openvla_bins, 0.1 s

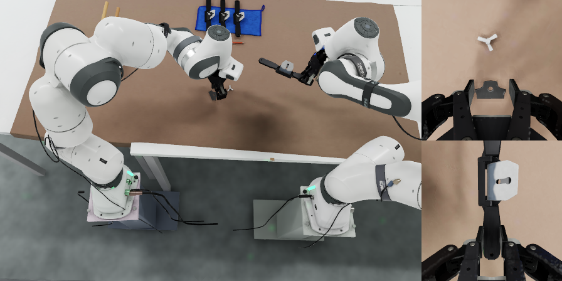R 339 -233 1137, -19 18 96, 43 -87 25, 24. L 25 -196 1259, 0 38 92, 36 86 -36, 53. Camera 1114, 1 -37 -93

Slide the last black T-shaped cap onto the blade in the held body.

128 128 128 128 128 128 0 128 128 129 128 128 128 155
